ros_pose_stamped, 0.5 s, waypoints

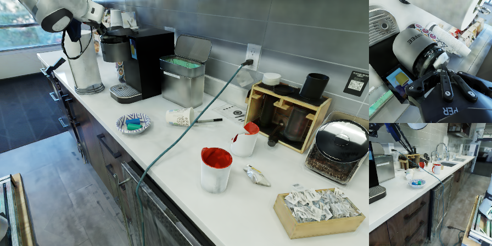R 613 480 358, 60 63 -50, -7 66 75, 0. Camera 247 -599 512, 53 66 -54, 78 -62 1
pose: {position: {x: 0.6133, y: 0.4799, z: 0.3579}, orientation: {x: 0.100, y: 0.859, z: 0.402, w: 0.301}}
gripper: {position: 0.0000}

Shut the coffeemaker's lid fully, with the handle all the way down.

pose: {position: {x: 0.6082, y: 0.4835, z: 0.3391}, orientation: {x: 0.099, y: 0.862, z: 0.400, w: 0.296}}
gripper: {position: 0.0004}
